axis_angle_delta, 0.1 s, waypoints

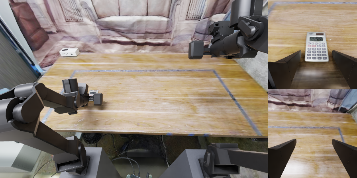R 350 -252 288, 76 -1 -65, 0 -100 1, 85. L 331 301 21, 73 0 -69, 0 -100 0, 71. Camera -97 27 547, 69 3 -72, 2 -100 -2

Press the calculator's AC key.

right position: 0.1 0.0 0.0; rotation: -0.49 -0.66 -0.57 0.4; gripper: 8.6
left position: 0.4 0.0 1.8; rotation: 0.18 -0.74 0.64 0.1; gripper: 7.2
